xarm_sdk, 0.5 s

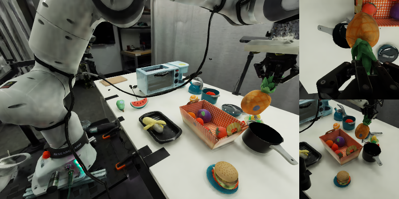R 689 -335 271, 10 -5 -99, 20 98 -3, 15. Camera 86 -451 473, 46 74 -49, 84 -54 -4
arm.set_servo_cartesian([688.9, -335.4, 271.3, -178.3, 6.1, 168.7])
arm.set_gripper_position(145)

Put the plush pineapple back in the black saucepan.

arm.set_servo_cartesian([717.7, -395.8, 221.1, -177.8, 11.9, 169.4])
arm.set_gripper_position(0)
